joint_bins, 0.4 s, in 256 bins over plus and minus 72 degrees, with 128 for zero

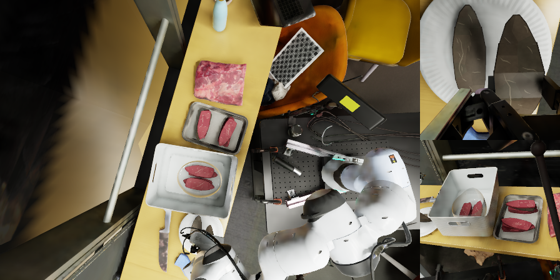R joints 14 45 15 -88 -12 130 -47, 630 308 107, -4 1 -100, -98 18 4, 56. Camera 603 -141 1175, 0 -3 -100, -100 2 0

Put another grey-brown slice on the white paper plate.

128 135 126 128 127 135 128 99
